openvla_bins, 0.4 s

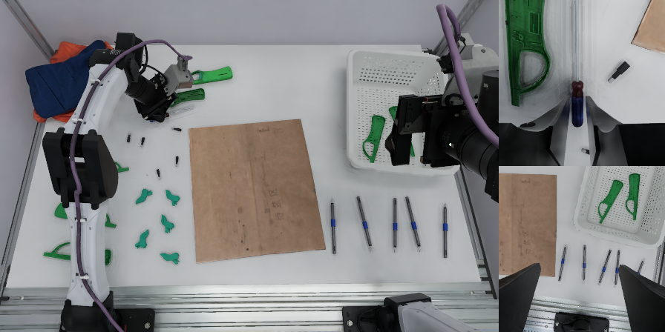R 273 -45 578, -9 -38 92, 99 -10 5, 90. L -245 -137 974, 40 22 89, 40 83 -38, 13. Camera 870, 1 -39 -92

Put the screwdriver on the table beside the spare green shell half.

128 128 128 128 128 128 255 128 128 128 128 129 128 0
